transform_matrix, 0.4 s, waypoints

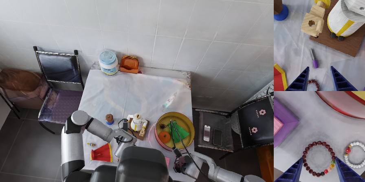R 190 -293 43, 14 10 -99, 58 -81 0, 59. L 309 70 129, 42 7 -90, 16 -99 0, 40. Camera 28 0 1264, 49 3 -87, 11 -99 2
right matrix: 0.800 0.584 0.137 0.190 0.576 -0.812 0.096 -0.293 0.167 0.002 -0.986 0.043; gripper: 0.059
left matrix: 0.893 0.155 0.422 0.309 0.140 -0.988 0.066 0.070 0.427 0.000 -0.904 0.129; gripper: 0.040

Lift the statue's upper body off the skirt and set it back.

right matrix: 0.800 0.585 0.137 0.189 0.576 -0.811 0.099 -0.292 0.169 0.000 -0.986 0.043; gripper: 0.052
left matrix: 0.885 -0.129 0.448 0.341 -0.092 -0.990 -0.104 0.063 0.457 0.051 -0.888 0.184; gripper: 0.041
